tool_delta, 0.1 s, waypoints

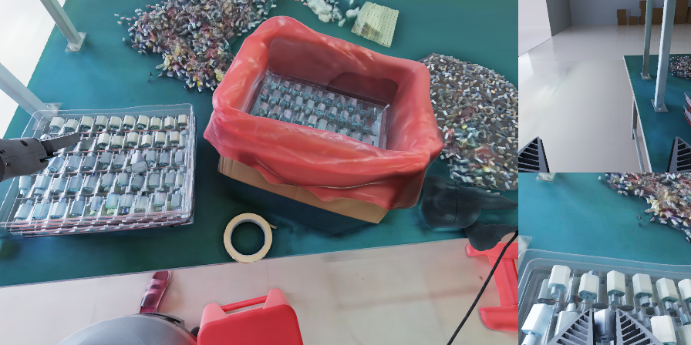R -381 444 296, 2 70 72, 98 -14 11, 18. L -696 271 -94, -12 35 93, 99 3 12, 119. Camera 547, 5 89 45, 100 -6 0

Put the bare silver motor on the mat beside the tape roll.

R520514465501501500494
